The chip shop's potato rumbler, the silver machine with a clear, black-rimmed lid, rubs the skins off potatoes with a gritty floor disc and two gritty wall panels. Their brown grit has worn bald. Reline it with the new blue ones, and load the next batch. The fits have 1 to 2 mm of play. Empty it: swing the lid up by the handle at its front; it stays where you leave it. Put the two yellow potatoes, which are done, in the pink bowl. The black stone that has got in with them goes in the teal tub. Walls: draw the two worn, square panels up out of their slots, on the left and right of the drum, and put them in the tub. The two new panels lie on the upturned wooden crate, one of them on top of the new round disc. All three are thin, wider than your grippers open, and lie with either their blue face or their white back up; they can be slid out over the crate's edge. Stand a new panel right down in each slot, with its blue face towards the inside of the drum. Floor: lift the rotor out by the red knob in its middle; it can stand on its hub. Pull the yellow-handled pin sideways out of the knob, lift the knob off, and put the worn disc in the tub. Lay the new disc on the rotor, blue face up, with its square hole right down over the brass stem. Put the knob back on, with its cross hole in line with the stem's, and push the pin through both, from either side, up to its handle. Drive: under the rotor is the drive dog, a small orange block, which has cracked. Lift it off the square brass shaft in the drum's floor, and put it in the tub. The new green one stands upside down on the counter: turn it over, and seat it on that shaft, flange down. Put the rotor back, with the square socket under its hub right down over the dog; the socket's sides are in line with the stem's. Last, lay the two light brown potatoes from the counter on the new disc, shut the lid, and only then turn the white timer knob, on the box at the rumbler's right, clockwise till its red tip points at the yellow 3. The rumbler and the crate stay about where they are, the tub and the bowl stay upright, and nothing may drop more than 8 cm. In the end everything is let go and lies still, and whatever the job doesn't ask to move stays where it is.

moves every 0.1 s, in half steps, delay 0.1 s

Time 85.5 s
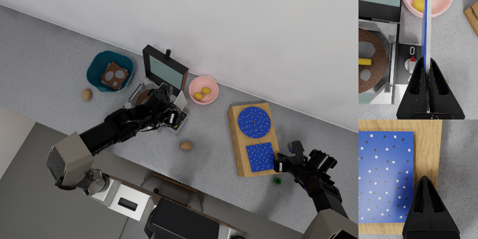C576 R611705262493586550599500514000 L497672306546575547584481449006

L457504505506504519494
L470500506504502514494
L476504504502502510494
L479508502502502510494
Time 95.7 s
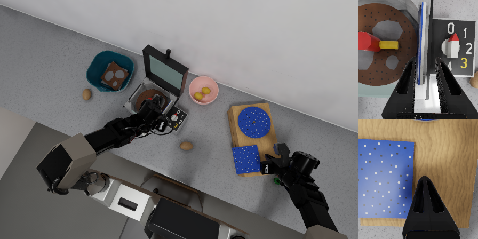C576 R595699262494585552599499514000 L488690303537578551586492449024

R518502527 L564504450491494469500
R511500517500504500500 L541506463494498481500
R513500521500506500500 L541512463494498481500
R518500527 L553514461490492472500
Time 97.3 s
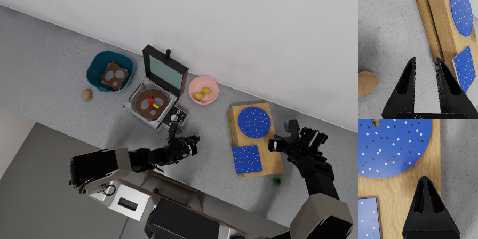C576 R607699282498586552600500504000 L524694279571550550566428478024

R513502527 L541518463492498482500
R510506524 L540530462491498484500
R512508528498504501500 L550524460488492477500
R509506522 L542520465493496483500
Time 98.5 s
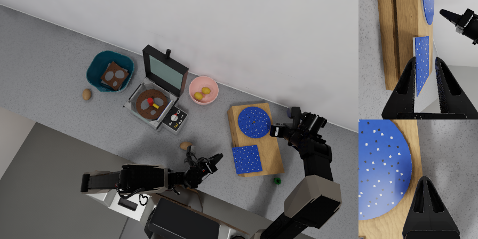C576 R612702295501586552600500497000 L549700261580523555527404501024

R496506510 L532512463493496483500
R497506508 L527516465495498489500
R498502505 L515512479498498494500
R498502505498502501500 L510508483498498494500
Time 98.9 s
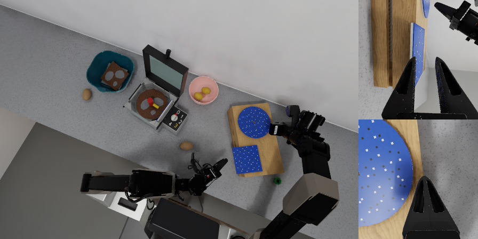C576 R612703296501585552600500497000 L554701256580518557518402505024

R497504508 L509502485498498494500
R497506508 L510502483500498494500
R496506506 L510502483500498494500
R498504505500502500500 L510504483498498494500
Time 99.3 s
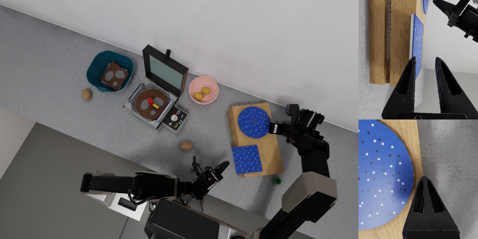C576 R612704298501586551600501496000 L555701253580515559514401506024

R497504508 L509504485498498494500
R498504505 L507502486
R497502503 L503502492
hold
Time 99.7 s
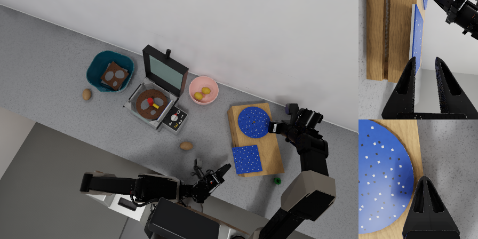C576 R611704298502586552600501496000 L557702251579514559512401507024

hold
hold
hold
hold
hold
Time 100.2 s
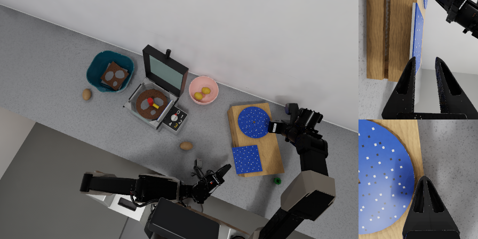C576 R611704299502586551600501496000 L557701251579513559511401507024

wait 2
L502492521496502502500
L504482540495506504500
L503490538498502501500
L502492530502496495500
L515524505505496491500
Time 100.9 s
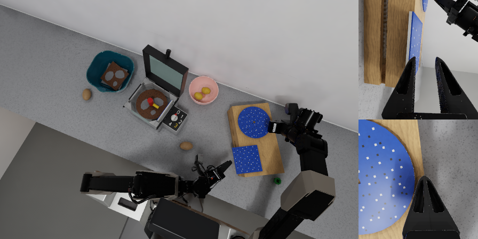C576 R611704299502586551600501496000 L558699256581513558510401509024

L527554491508496492500
L534558499508496494500
L538548508509500496500
L538528523508500494500
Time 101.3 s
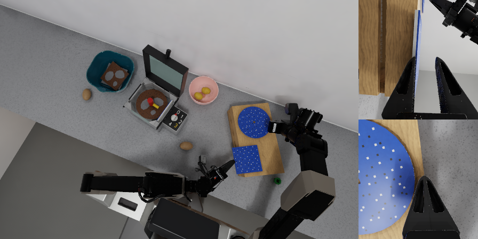C576 R611704299502586551600501496000 L564706255581505559503400504024

L535518531508498494500
L522510528505498496500
L508510514
L500508506
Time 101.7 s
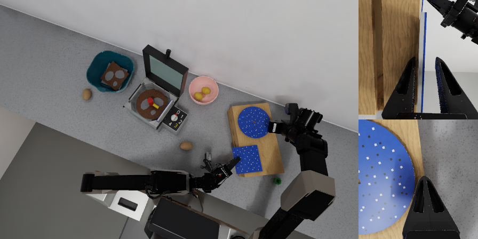C576 R611704299502586551600501496000 L569706259580499560498400501024

L500506504502500504475
L500504504501500502475
L500502504501500502489
L500500504502500499494
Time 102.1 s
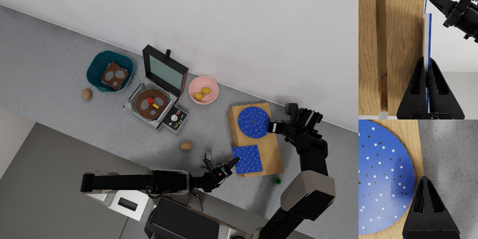C576 R611704299502586551600501496000 L569707259580500559499400501006

L499500503502500499494
L499498503500498500494
L500482500
L500464500
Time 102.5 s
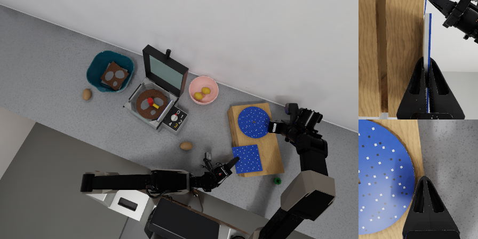C576 R611704299502586551600501496000 L569707259580500560500400501006

L500458500
L501450497
L501464497
L499478498
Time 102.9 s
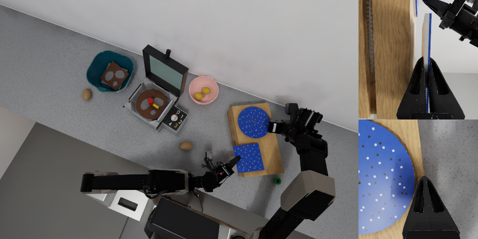C576 R611704299502586551600501496000 L569701260580501560501400501006

L499492498
L499496498
L500494496
L500494496
L501494497
L501496497
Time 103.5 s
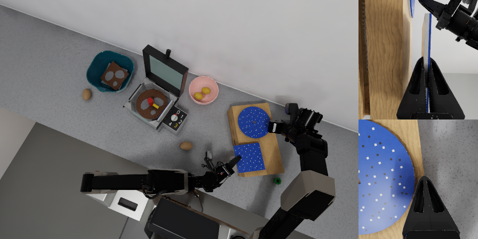C576 R611704299502586551600501496000 L569700260580501560500400501006

hold
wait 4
L483496522502506510494
L465490547504512520494
L471482549504506514494
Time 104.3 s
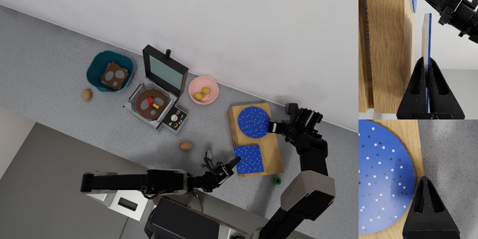C576 R611704299502586551600501496000 L567702260584507554508400500006

L463466563505500511494
L457468557506506519494
L453470554504508520494
L450458562505504517494
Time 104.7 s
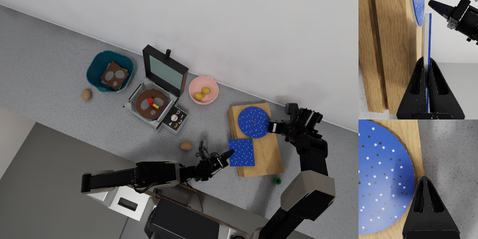C576 R611704299502586551600501496000 L560699269585516550521402496006

L444456562507504521494
L448458556506504519494
L445454555505504517494
L442456554504506520494
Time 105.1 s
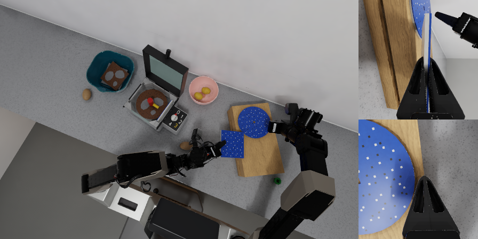C576 R611704299502586551600501496000 L550695277584528546536407491006

L442458554506504519494
L441454555508504518494
L439456551507504521494
L437458552506504519494
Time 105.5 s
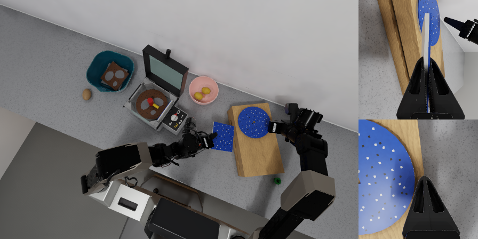C576 R611704299502586551600501496000 L539691285581542542552416486006

L439454551505504517494
L437454552508504518494
L435454553508504518494
L435456551507504517494
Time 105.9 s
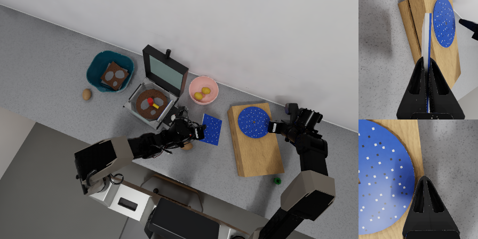C576 R611704299502586551600501496000 L528685292575554538563426479006

L435458551508502518494
L433460552508502518494
L459468537504500509494
L457472537505500511494
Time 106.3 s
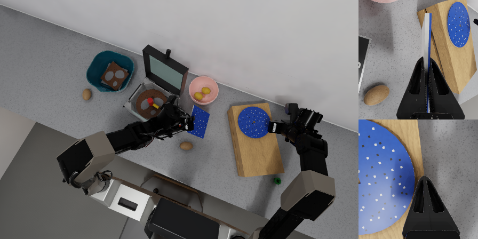C576 R611704299502586551600501496000 L516680300569561538571435475006

L446478538505506517494
L434472545506504519494
L454474536506500510494
L454476536506500508494
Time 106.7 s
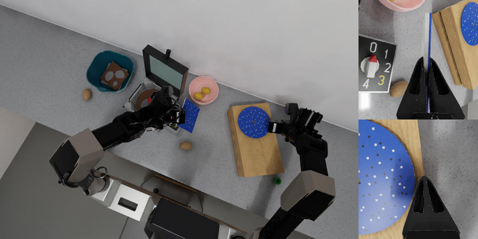C576 R611704299502586551600501496000 L507676305564568537577444469006

L444482536505504517494
L430478546506502519494
L456480536504500509494
L454484534505500511494
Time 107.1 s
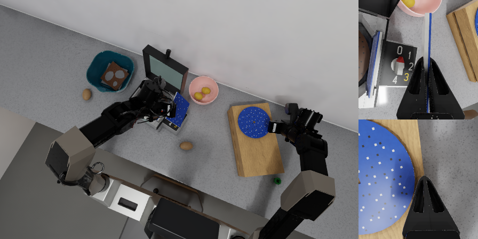C576 R611704299502586551600501496000 L497673310558573537581454465006

L441486535505504517494
L430484545506504519494
L454488536505500511494
L454492536503498512494
